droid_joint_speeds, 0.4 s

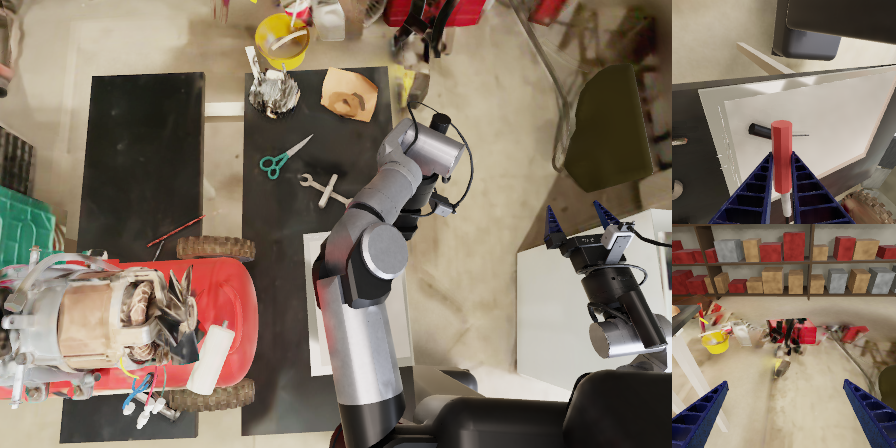R joints 10 -19 5 -135 -11 40 -81, 442 -217 139, 96 15 -25, 15 -99 -2, 103. L joints -97 37 -101 -53 122 94 140, 360 177 75, -47 7 -88, -88 -16 45, 18. Camera 195 291 1008, 21 1 -98, 4 -100 0

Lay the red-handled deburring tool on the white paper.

[0.00, 0.00, 0.00, 0.00, 0.00, 0.00, 0.00, 0.00, -0.10, 0.61, -0.07, -1.41, -0.22, -0.60, -0.69, 1.00]
